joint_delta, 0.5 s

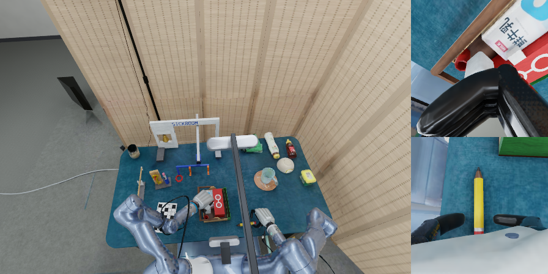R joints 31 -88 -20 -117 -57 91 -28, 241 -191 54, -4 57 -82, 100 8 0, 34, tips -7 93 119, -23 119 144, -25 79 89, -39 79 74, -58 82 68. L joints -61 -73 -1 -120 45 51 48, 313 66 116, -24 -25 -94, 72 -69 0, 30, tips 3 95 122, 24 120 144, 24 77 86, 39 75 74, 56 75 66. Camera -57 62 1249, 62 -1 -79, -5 -100 -3

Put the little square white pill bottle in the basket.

R500500500500500500500497t500500500i500500500 L503487502514499506496484t500500500i500500500
